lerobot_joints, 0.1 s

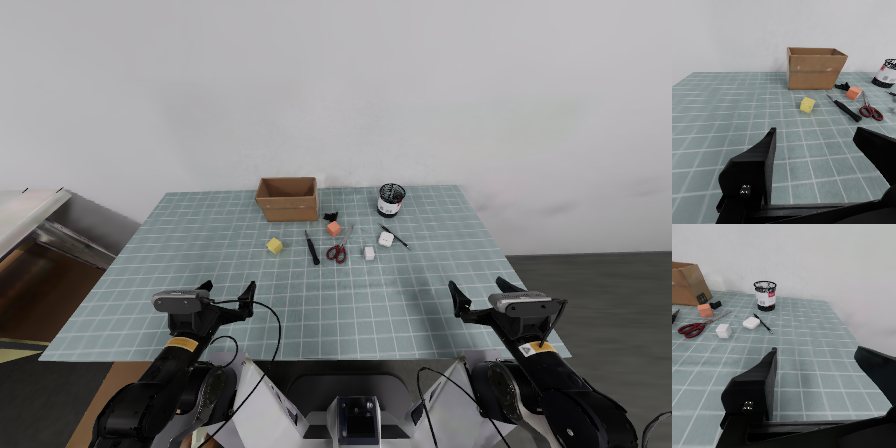R joints -2 1 1 8 25 -12, 175 -287 125, 93 1 -37, 5 -100 8, 100. L joints -1 6 0 0 21 -1, 179 287 117, 90 -4 -43, -4 -100 1, 100. Camera 19 30 564, 61 1 -79, 0 -100 -2
{"right_j1.pos": -1.9, "right_j2.pos": 0.8, "right_j3.pos": 0.6, "right_j4.pos": 8.2, "right_j5.pos": 24.6, "right_j6.pos": -11.7, "right_grip.pos": 100, "left_j1.pos": -1.4, "left_j2.pos": 5.8, "left_j3.pos": 0.5, "left_j4.pos": -0.5, "left_j5.pos": 21.1, "left_j6.pos": -0.6, "left_grip.pos": 100}

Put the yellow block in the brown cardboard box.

{"right_j1.pos": -1.9, "right_j2.pos": 0.8, "right_j3.pos": 0.6, "right_j4.pos": 8.2, "right_j5.pos": 24.6, "right_j6.pos": -11.7, "right_grip.pos": 100, "left_j1.pos": -3.6, "left_j2.pos": 21.0, "left_j3.pos": -7.7, "left_j4.pos": 0.5, "left_j5.pos": 21.0, "left_j6.pos": 0.2, "left_grip.pos": 93}
